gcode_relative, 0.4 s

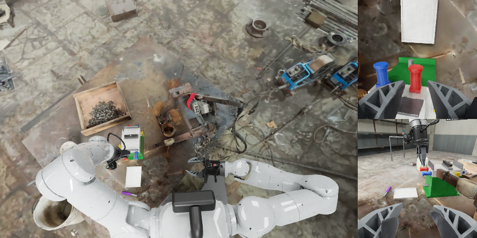R 232 -20 200, 16 96 -25, 99 -16 0, 42. L 318 335 161, 12 -17 -98, 0 98 -18, 30. Camera 51 39 1213, 41 -2 -91, -5 -100 -1

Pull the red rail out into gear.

T1 G91 G1 X0.0 Y0.0 Z0.0 A0.0 B0.0 C0.0 S41.8
T2 G91 G1 X2.5 Y-2.9 Z-16.9 A0.0 B0.0 C0.0 S30.3
